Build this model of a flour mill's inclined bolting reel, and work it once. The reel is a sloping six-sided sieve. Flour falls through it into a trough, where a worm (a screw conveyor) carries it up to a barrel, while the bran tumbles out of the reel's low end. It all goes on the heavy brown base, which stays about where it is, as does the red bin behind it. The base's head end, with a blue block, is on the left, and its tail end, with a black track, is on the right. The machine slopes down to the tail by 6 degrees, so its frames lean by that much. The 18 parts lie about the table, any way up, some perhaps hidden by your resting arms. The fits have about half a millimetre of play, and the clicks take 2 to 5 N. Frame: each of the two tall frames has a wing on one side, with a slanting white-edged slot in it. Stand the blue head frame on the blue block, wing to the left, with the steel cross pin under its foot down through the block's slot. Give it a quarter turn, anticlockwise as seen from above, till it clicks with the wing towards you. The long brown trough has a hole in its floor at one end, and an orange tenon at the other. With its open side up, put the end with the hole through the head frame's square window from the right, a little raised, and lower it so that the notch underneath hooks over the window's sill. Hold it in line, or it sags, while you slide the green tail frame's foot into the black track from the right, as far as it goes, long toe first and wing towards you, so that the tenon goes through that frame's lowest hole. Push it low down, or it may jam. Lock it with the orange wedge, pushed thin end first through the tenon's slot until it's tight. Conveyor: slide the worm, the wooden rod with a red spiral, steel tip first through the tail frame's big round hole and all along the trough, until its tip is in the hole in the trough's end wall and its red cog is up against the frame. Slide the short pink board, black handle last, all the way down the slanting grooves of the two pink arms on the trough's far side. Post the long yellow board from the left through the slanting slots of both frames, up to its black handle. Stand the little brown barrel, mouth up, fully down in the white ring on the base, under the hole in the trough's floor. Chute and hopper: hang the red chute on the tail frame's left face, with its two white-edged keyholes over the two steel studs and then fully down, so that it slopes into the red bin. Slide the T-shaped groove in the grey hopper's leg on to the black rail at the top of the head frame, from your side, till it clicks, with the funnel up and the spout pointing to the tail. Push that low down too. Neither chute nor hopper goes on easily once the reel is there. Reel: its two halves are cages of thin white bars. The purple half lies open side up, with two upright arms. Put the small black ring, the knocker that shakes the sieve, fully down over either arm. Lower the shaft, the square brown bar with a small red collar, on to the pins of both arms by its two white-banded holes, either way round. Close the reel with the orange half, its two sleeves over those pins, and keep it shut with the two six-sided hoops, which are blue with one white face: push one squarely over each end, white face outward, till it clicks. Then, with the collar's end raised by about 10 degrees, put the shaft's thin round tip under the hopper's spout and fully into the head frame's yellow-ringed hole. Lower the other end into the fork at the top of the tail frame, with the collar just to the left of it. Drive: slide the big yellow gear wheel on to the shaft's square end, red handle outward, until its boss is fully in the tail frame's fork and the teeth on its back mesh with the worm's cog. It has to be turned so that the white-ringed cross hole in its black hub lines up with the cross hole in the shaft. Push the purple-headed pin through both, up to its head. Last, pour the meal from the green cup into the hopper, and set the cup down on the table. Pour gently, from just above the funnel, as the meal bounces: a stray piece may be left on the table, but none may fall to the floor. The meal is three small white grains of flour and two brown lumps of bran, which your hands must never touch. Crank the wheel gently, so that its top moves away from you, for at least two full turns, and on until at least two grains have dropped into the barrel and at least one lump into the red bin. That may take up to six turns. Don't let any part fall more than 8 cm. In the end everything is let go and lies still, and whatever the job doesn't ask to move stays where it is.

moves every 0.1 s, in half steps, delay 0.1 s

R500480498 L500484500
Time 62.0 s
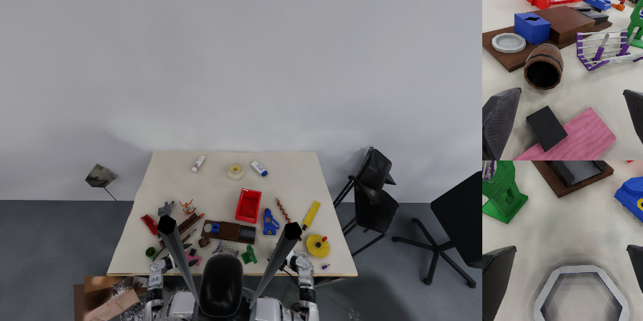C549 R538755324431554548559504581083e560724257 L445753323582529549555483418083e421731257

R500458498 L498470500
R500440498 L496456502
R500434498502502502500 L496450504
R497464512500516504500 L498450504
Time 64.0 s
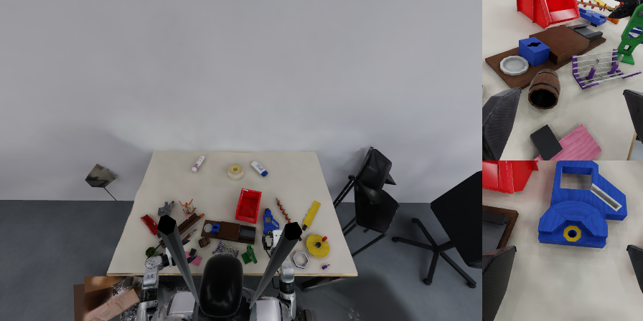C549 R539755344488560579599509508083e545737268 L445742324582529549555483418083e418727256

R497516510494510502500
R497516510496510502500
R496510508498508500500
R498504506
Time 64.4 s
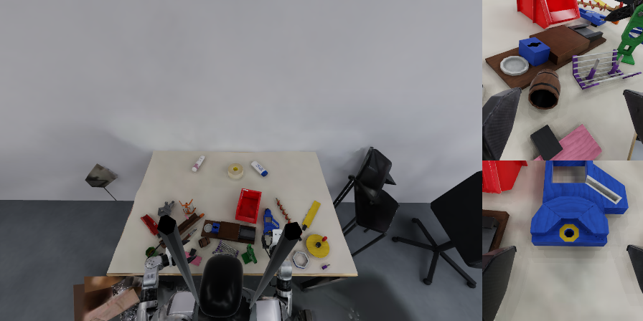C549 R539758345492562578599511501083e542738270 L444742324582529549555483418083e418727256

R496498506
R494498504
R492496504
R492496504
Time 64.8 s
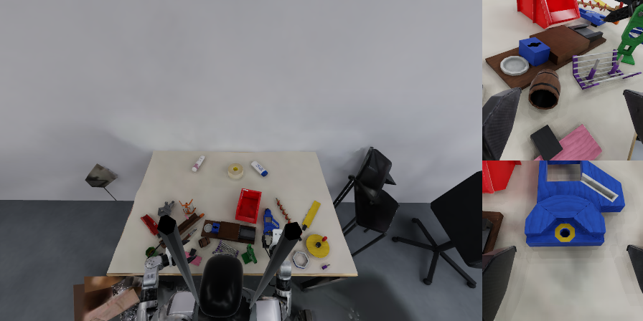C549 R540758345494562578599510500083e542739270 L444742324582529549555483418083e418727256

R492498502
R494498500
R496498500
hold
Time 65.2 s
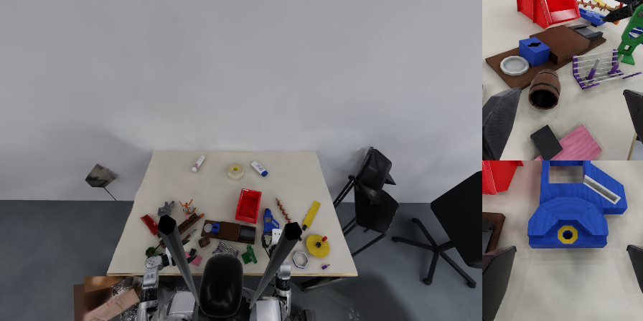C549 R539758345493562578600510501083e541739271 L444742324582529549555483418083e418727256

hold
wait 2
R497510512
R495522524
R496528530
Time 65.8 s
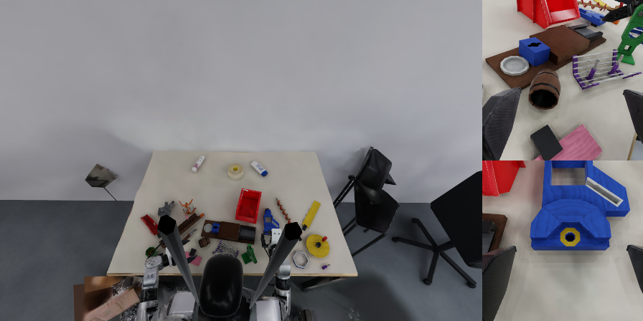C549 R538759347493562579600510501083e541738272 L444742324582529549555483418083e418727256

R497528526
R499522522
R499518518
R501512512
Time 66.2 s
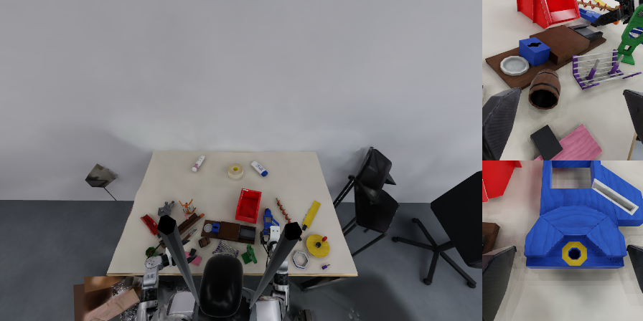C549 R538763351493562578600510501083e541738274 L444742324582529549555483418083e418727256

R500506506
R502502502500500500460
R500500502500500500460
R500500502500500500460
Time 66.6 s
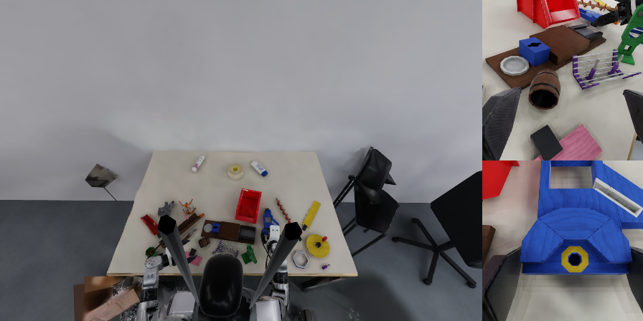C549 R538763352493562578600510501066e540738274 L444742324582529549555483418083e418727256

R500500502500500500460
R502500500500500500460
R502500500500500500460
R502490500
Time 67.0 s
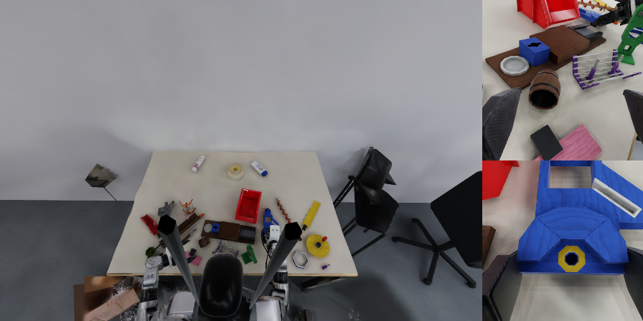C549 R538763352493562578600510501066e540738275 L444742324582529549555483418083e418727256

R502480500
R502466500
R502454502
R502464502
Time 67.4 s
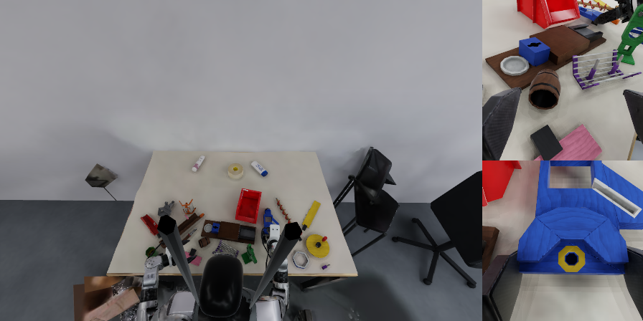C549 R538760352493563578600509501066e541738276 L444742324582529549555483418083e418727256

R504480500
R504492502
R504492502
R504492502
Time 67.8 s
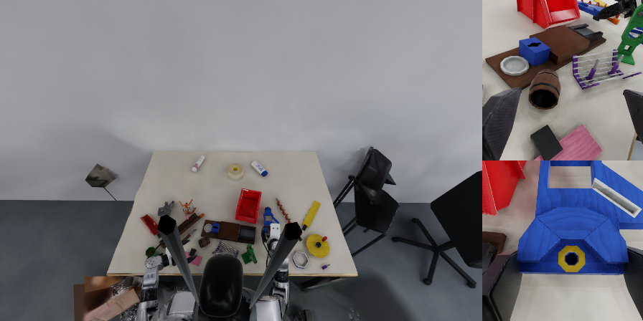C549 R538758352493563578600509501066e541737277 L444742324582529549555483418083e418727256

R504492502
R502494502
R500496502
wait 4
R498470504508492496490 L478486507502500502500
R494440506516484493490 L457472514504502504500
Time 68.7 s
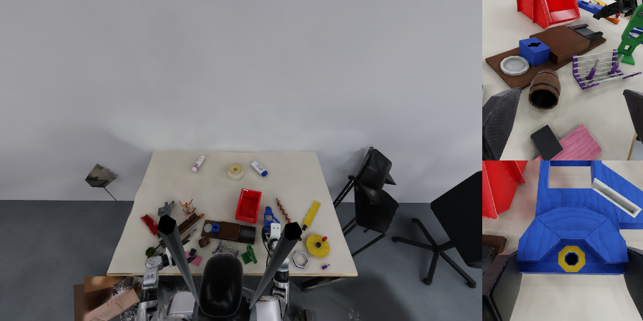C549 R538756352493561579600508502066e542737277 L444742324582529549555484418083e417726257

R492426506520480491490 L445464517504502506500
R480422503521474489490 L437452521508500508500
R474418501521470487490 L431440528510498509500
R462418500523466483490 L430426532517494511500
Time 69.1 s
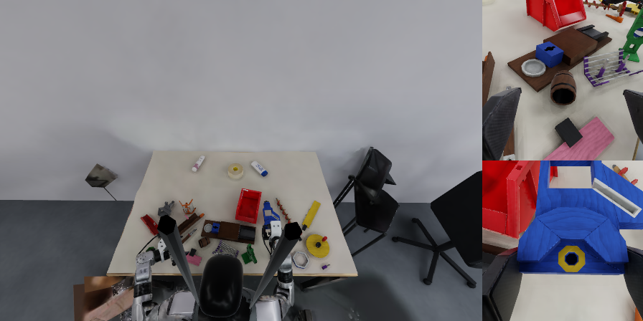C549 R537742354486551585599500516066e546733278 L433734328581532549555490417083e413722262

R450428497519462483490 L432422532517494511500
R446444495515462481490 L457448520512496507500e481458515
R444452495513462479490 L478474509506496504500e486468503
R440466497509462480490 L496496500
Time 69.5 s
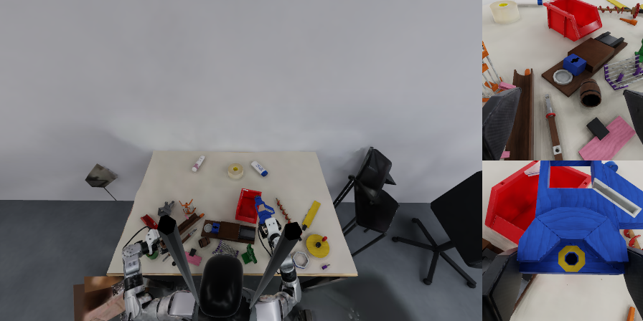C549 R528730353472544585591486538066e551728281 L425725332578534553557499418083e410716266

R436472499509462478490
R436488503507464478490 L500496502
R438498505505464476490
R445510513503466472490
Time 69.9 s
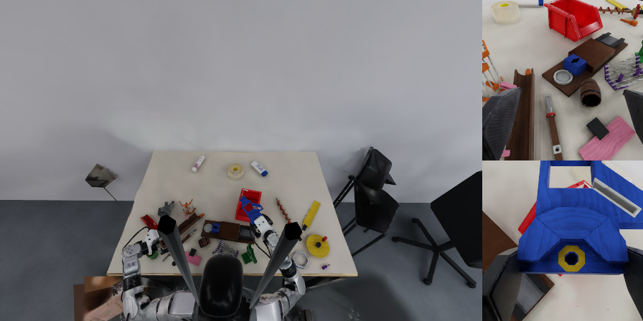C549 R515725353457544579576472558066e553722286 L425724332578533554557499418083e409714265

R451518519500470470490 Le496486496
R457522520502472468490 Le494484496
R463522520504472468490
R471514520506474466490
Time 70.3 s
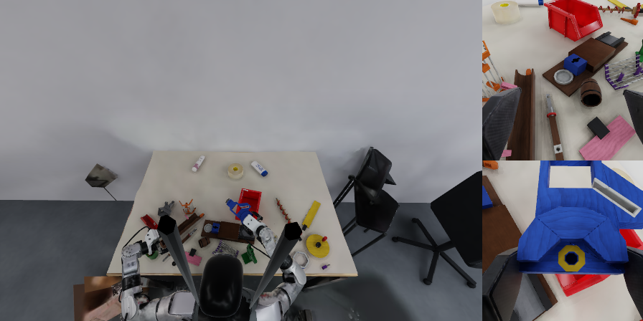C549 R505727355450551570556458571066e553716292 L425724332578533554557499418083e409713265

R475504519508474466490
R483494517510474465490
R489490517510474467490
R495480516512474467490
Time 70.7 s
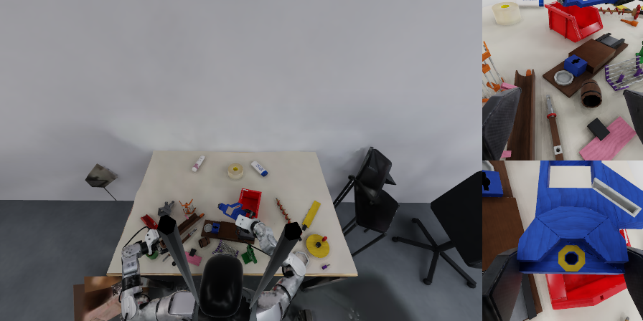C549 R500727357448558562532445578066e552709297 L425724332578532554557499418083e409712265

R497472516512474467490 Le496486498
R503462516514476467490 Le496484498
R505458514514476467490
R511448511514478467490
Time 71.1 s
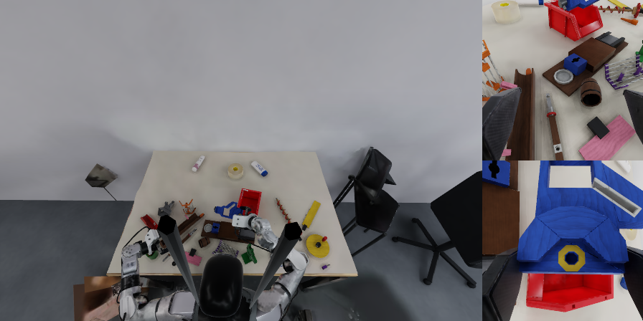C549 R498721357449564557505436577066e551701300 L425724332578533554557499418083e408711265

R514440509516478467490
R520432505516478467490
R522426501516478467490
R518430497514480467490
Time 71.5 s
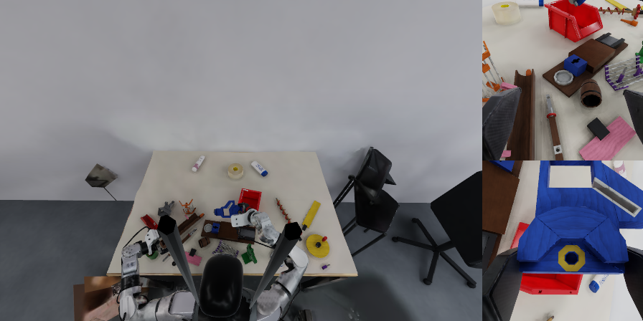C549 R499711356453570554478432570066e551693301 L425724332578533554557499418083e408711265

R512436495514480467490
R502450498512480465490
R494460502510480465490
R480476505508482466490 Le496486498
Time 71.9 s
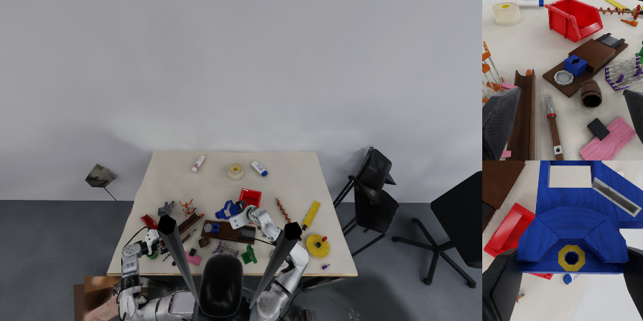C549 R497702354460576552452435559066e548685302 L425724332577533554558499418083e408710265

R472488507508482466490 Le496486498
R466500510508482464490
R465504514508484464490
R461512514508484464490e443470515
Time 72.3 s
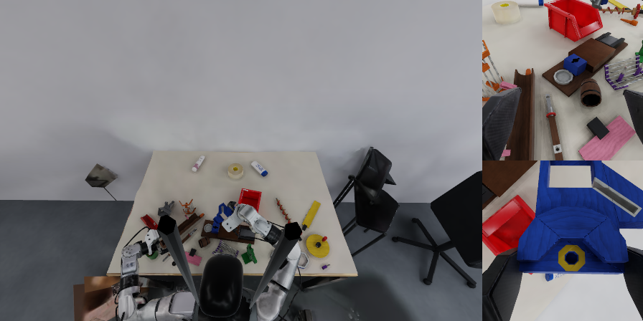C549 R490702353471582549430447547066e540681306 L425724332578533554557499418083e408709264

R461514516510486463490e440470511
R461520516512486463490
R457526514512486463490
R461520518516488465490
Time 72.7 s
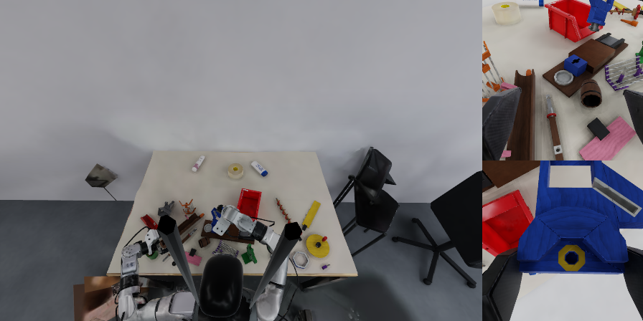C549 R480707353484585550413464533066e529678308 L425724332578533554558499418083e408709264

R463518518518490465490
R467514520522490465490
R467514520524488467490e438488493
R483502521519496479490e462486492
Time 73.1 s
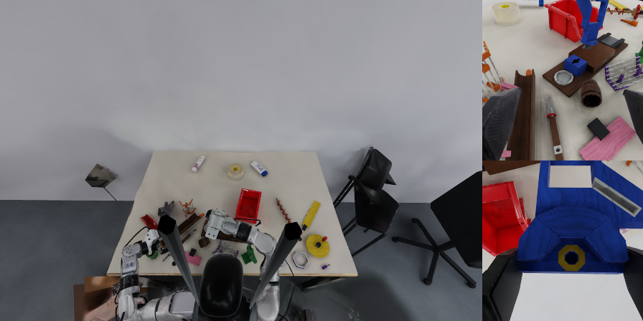C549 R472712353496582558403482519066e518677309 L425724332577533554557499418083e408708264

R489506519515498485490 Le498488500
R489510517511498487490 Le498488500
R485506517513496487490
R495502518512502493490
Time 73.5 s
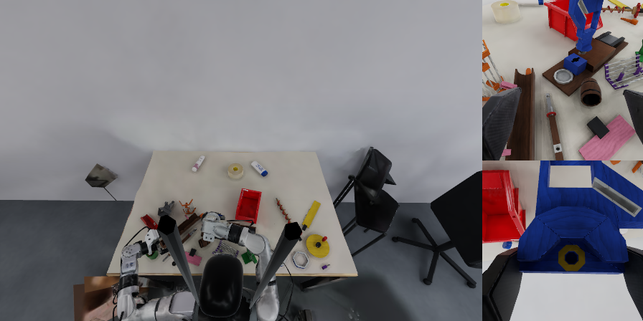C549 R469716353501579562401492512066e513677308 L425724332577533554557499418083e408707264

R503500520510506499490
R505502518508506504490
R505506514506506504490
R503506514504506504490
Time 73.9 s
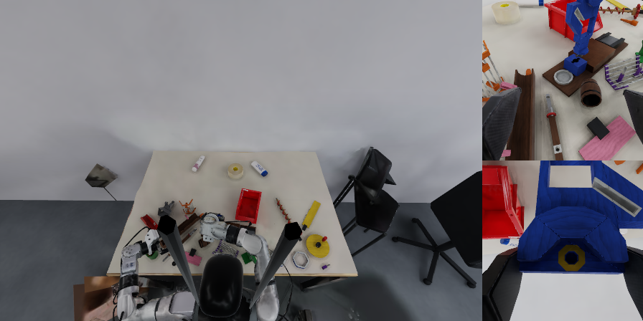C549 R469719354502577563401493512066e511678308 L425724332577533554558499418083e408708264

R505506516504506504490
R503502514504506504490e496496498
R505494516506506504490e496492496
R505492512504506504490
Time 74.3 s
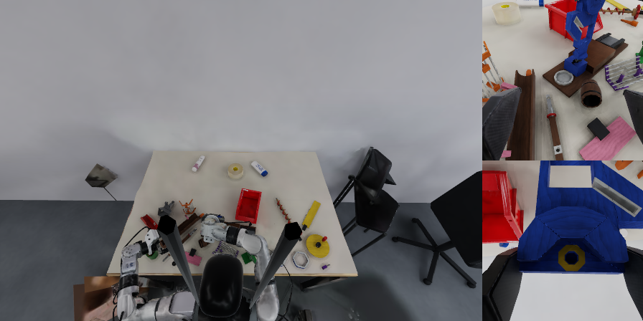C549 R469721354503577564401494512066e511679308 L425724332577533554557499418083e408707264

R503490512504506504490
R503486514504506504490
R503484514506506504490
R501488510504504504490
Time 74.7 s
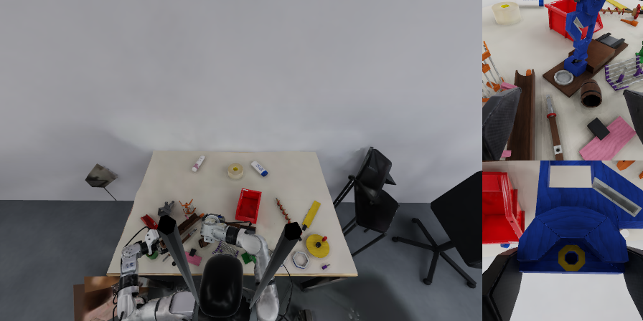C549 R470721355503577564401493513066e511678308 L425724332577533554557499418083e408707264

R500492506
R500494506
R498494504
R500496502
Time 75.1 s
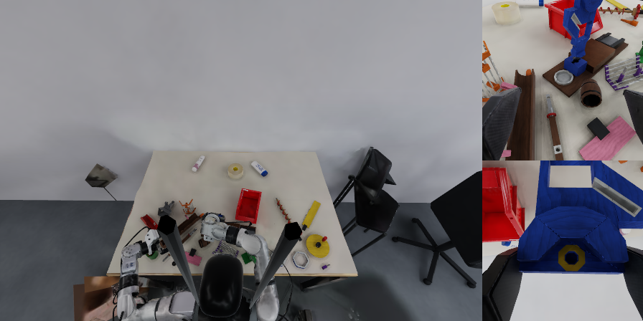C549 R470720356503576565401492514066e511678308 L425724332577533554557499418083e408707264

hold
hold
hold
hold
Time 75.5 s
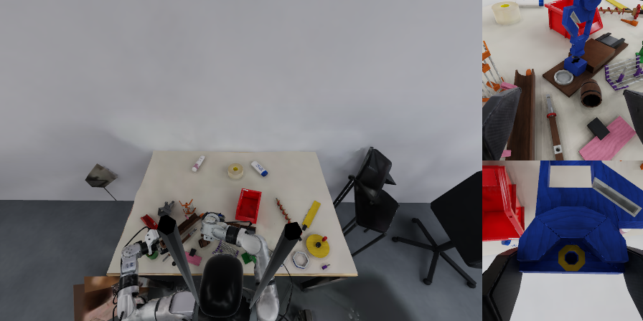C549 R469720356503576565401491514066e511678308 L425724332577533554558499418083e408707264

hold
R498504500
R498508500
R496510500498500498490
R496514500
R498516500
R502516500
R502516500
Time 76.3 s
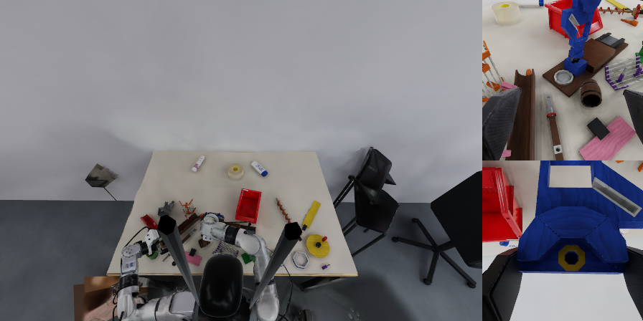C549 R468721356503576565401492514066e510679308 L425724332577533554558499418083e408707264

R502516500
R502516500
R502516500
R500518498
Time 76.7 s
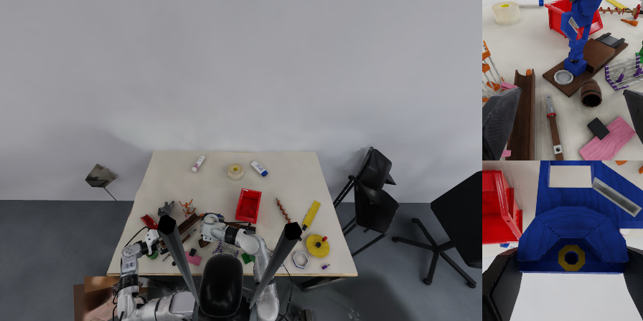C549 R469722356503576565401492514066e510680308 L425724332577533554558499418083e408707264

R500520496
R500520496
R500522496
R500500500500500500490
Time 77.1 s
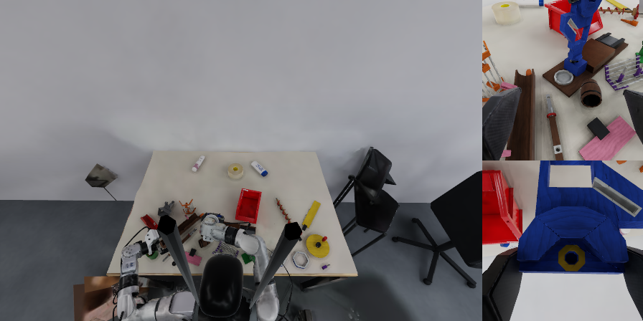C549 R468722356503575566401491515066e510680308 L425724332577533554558499418083e408707264

R500500500
hold
hold
hold
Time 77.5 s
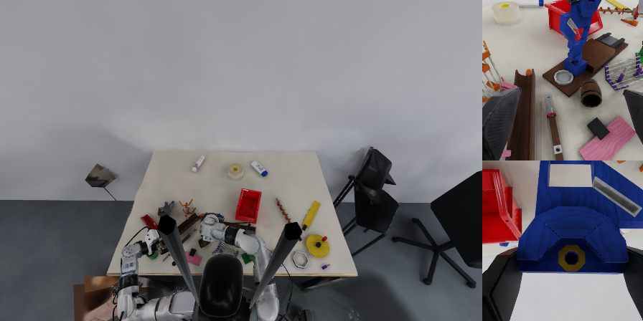C549 R468722356503575566401491514066e510680308 L425724332577533554558499418083e408707264

R502500498
hold
R502498498
R502496498498500498490
R504494498
R504494498
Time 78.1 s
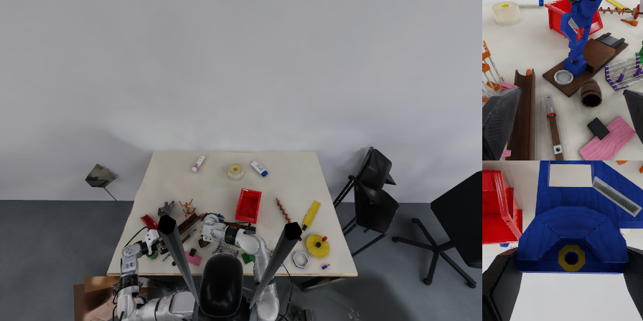C549 R469722356503576565401492514066e510680308 L425724332577533554558499418083e408707264

R502498498
R500502498
R498506498
R498508500
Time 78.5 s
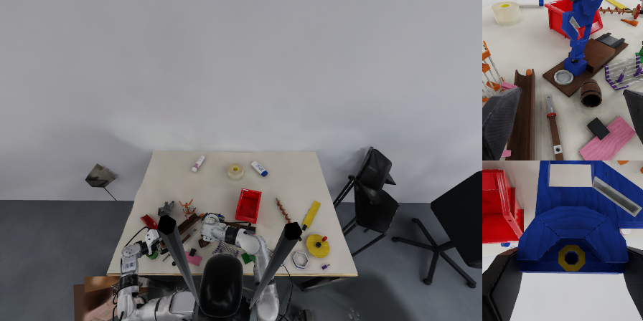C549 R469721356503576565401492514066e510679308 L425724332577533554558499418083e408707264

R500510500
R500512498
R500512500
R500512500
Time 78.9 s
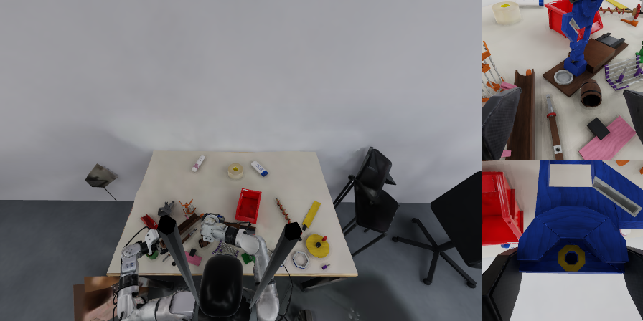C549 R469722355503576565401491515066e510680308 L425724332577533554558499418083e408707264

R500514500500500496490
R500518500
R500522498
R500500500500500500490
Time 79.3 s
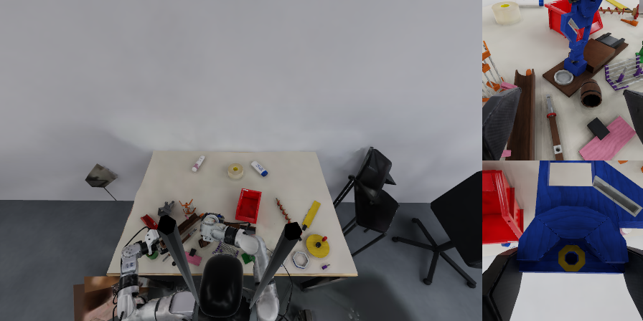C549 R469722356504575566402492515066e510680308 L425724332577533554558499418083e408707264

hold
hold
hold
hold
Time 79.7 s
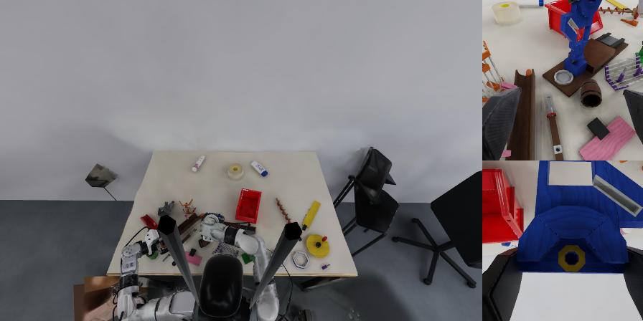C549 R469722356504575566401492515066e510680308 L425724332577533554558499418083e408707264

R500500498502500500490
R500498498502498498490
R500496498
R502494500504498498490
R502496502
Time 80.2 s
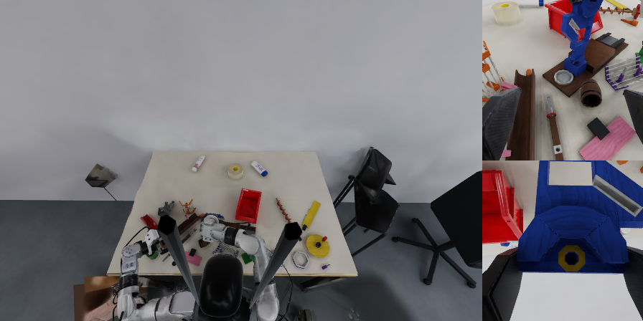C549 R468722355503575566401492514066e510680308 L425724332577533554558499418083e408707264

R502498504
R502500506
R504504504
R504504502502504498490
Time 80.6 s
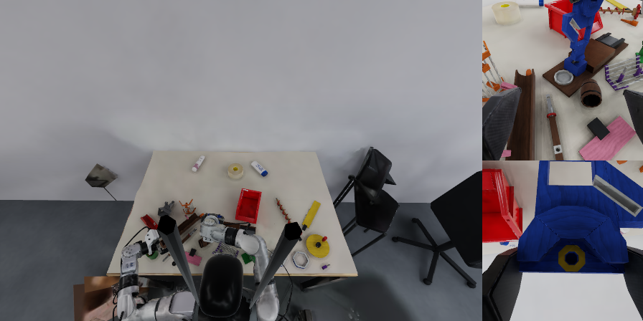C549 R469722355503575566401492514066e510680308 L425724332577533554558499418083e408707264

R502504500502510498490
R502504502502508498490
R500502502
R500504504500492500490
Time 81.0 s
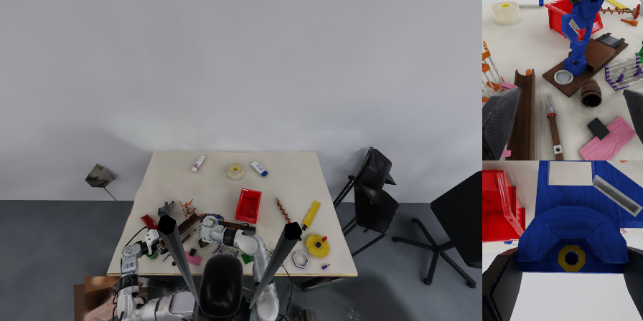C549 R468722355505574567402492516066e509680308 L425724332577533554558499418083e408707264

R500504506502486500490
R500506504502488498490
R502506504502494498490
R502508502500502498490
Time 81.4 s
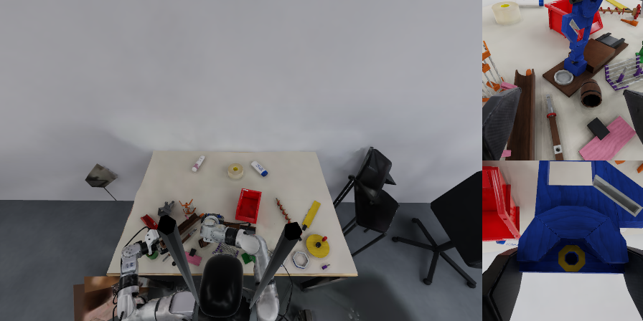C549 R468722356501574567401492511066e510680308 L425724332577533554558499418083e408707264

R504510500500506498490
R504514500498506498490
R502518500
R502520500
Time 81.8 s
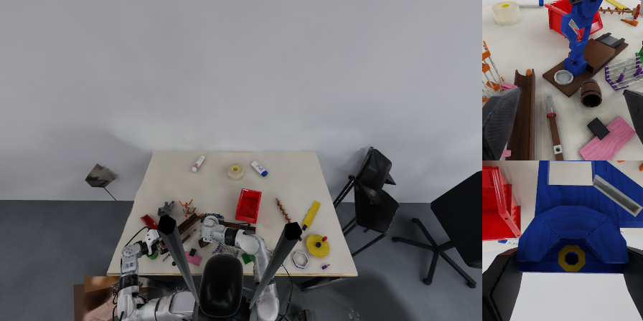C549 R468722356503574568401492513066e510680308 L425724332577533554558499418083e408707264

R502524498
R500526498
R500500500500500500490
R500500500
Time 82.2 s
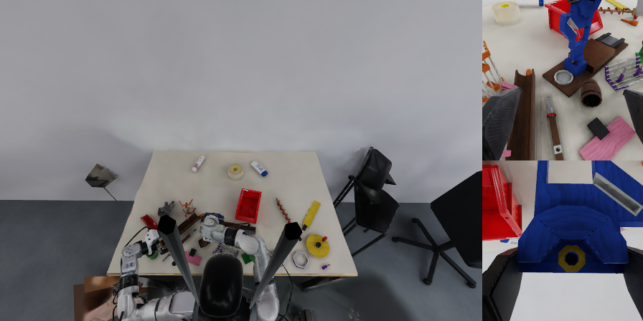C549 R468722357503573569401491514066e510680308 L425724332577533554558499418083e408707264

hold
hold
hold
R500500500502500500490
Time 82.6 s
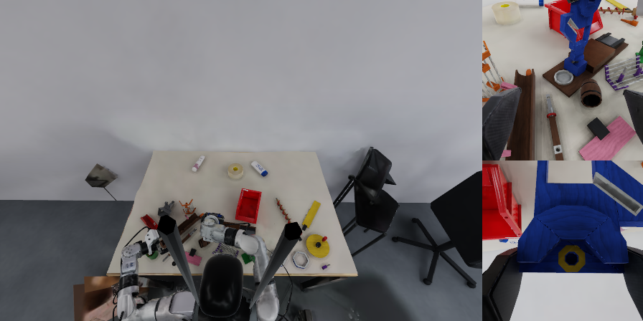C549 R468722356503573568401491514066e510680308 L425724332577533554558499418083e408707264

R502498500
R502496498504500500490
R502496498
R502494498506500498490
R504492500508500498490
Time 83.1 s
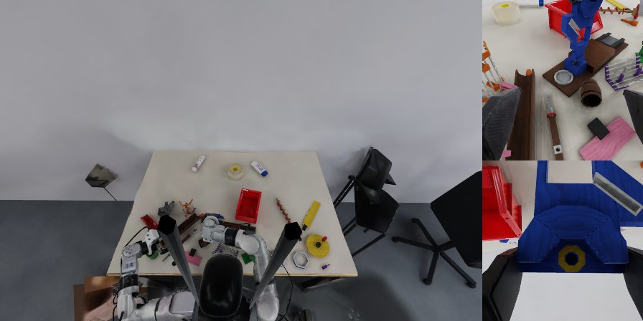C549 R468722355503573568401491514066e510680308 L425724332577533554558499418083e408707264

R504494502506500498490
R506498506
R504502506
R504502508
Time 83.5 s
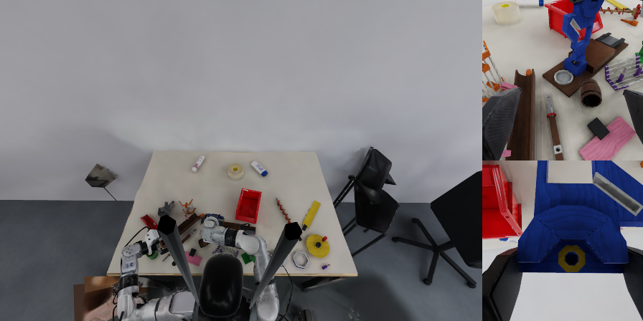C549 R469722355503572569401491513066e510680308 L425724332577533554558499418083e408707264

R504502504502506500490
R504504502502510500490
R502504500502510500490
R500504500500508500490
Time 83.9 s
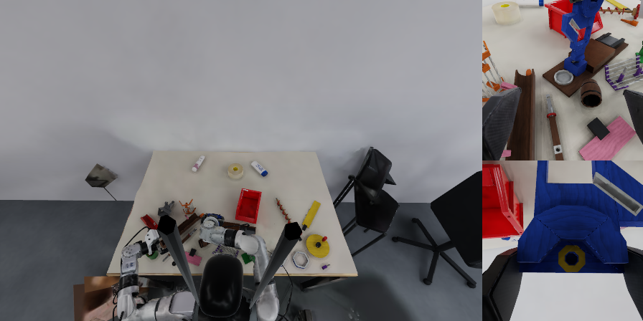C549 R469722355505571570402491516066e510680308 L425724332577533554558499418083e408707264

R500502502500500500490
R498502504502492500490
R498502504502486498490
R500504506502484498490
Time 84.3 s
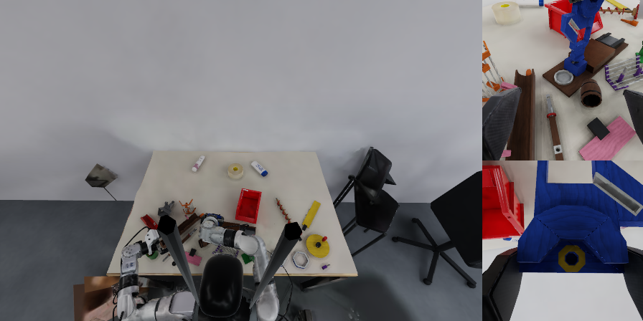C549 R468722355503571570401491514066e510680308 L425724332577533554558499418083e408707264

R504504506502492498490
R504506504
R504508500502504498490
R504510500500508498490
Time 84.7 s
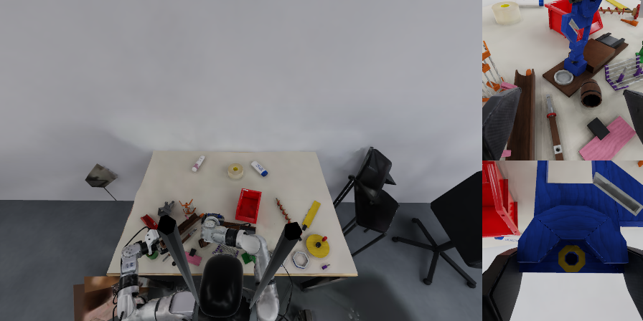C549 R468722356501571571401491511066e511680308 L425724332577533554558499418083e408707264

R502514498500506498490
R502518498
R502520498
R500524498
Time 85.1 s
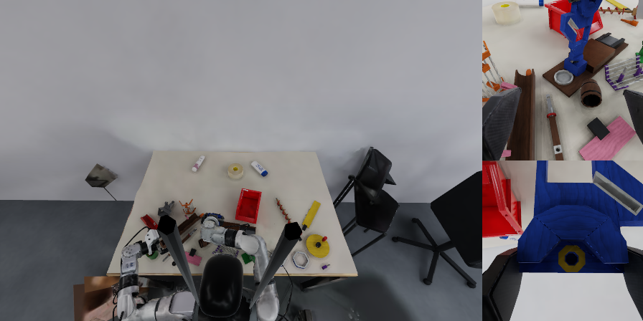C549 R469722356503570571402490515066e510680308 L425724332577533554558499418083e408707264

R500500500500500500490
hold
hold
hold
